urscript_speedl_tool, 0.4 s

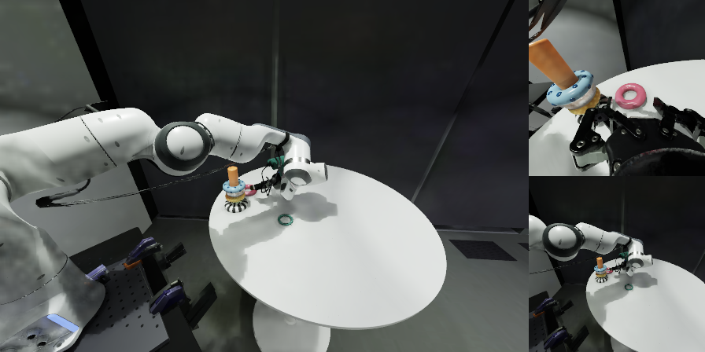R -48 464 737, -80 43 42, 56 27 79, 88. Camera 513, -1 49 87, 100 2 0

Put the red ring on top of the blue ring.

speedl(in_tool([0.003, 0.000, 0.070, -0.02, 0.02, -0.57]), a=5)
rq_move(1)
